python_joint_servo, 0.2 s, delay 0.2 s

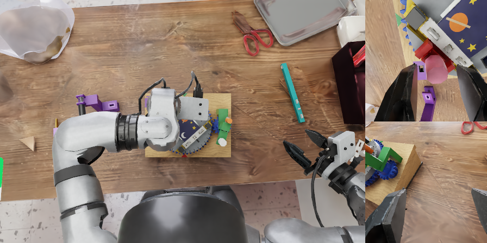R joints -35 -105 110 -14 102 -56 35, 199 -268 142, 76 46 -45, 39 -89 -25, 65. L joints -90 33 -79 -18 2 86 -67, 291 35 127, 24 -1 -97, -96 11 -24, 40. Camera 106 9 737, 24 -1 -97, -5 -100 0
right.servo_j([-0.605, -1.840, 1.922, -0.252, 1.772, -0.970, 0.606])
right.gripper.move(0.065)
left.servo_j([-1.572, 0.571, -1.384, -0.308, 0.028, 1.504, -1.172])
left.gripper.move(0.040)

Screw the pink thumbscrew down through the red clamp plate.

right.gripper.move(0.067)
left.servo_j([-1.571, 0.576, -1.387, -0.316, 0.040, 1.501, -1.166])
left.gripper.move(0.000)
